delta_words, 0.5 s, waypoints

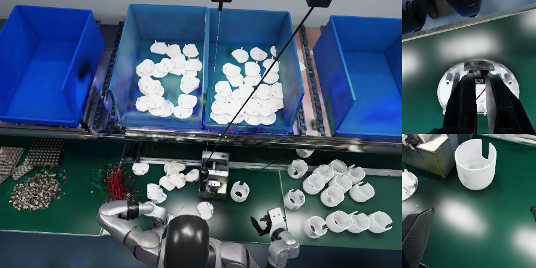R 269 960 268, -31 59 74, 94 6 34, 81. L -124 1090 252, 1 100 -1, -96 1 29, 8. Camera 1117, 2 83 56, 100 -3 0

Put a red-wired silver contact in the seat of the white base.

R right 0 tipaway 0 L near 1 tipaway 0 open 15
